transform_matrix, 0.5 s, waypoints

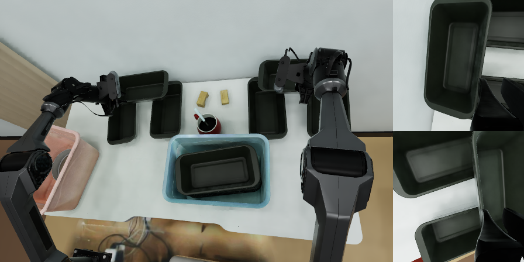R 566 -333 177, 31 10 -94, 93 -23 28, 23. L 560 287 183, 34 -26 -90, -94 -17 -30, 23. Camera 145 -218 880, 35 27 -90, 7 -96 -26
right matrix: 0.185 0.932 0.312 0.566 0.968 -0.227 0.103 -0.333 0.167 0.283 -0.944 0.177; gripper: 0.023
left matrix: 0.075 -0.938 0.340 0.560 -0.951 -0.169 -0.259 0.287 0.300 -0.304 -0.904 0.183; gripper: 0.023

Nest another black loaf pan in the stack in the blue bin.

right matrix: 0.185 0.932 0.311 0.566 0.968 -0.227 0.103 -0.333 0.167 0.282 -0.945 0.177; gripper: 0.022
left matrix: 0.071 -0.945 0.320 0.568 -0.946 -0.165 -0.278 0.293 0.316 -0.283 -0.906 0.175
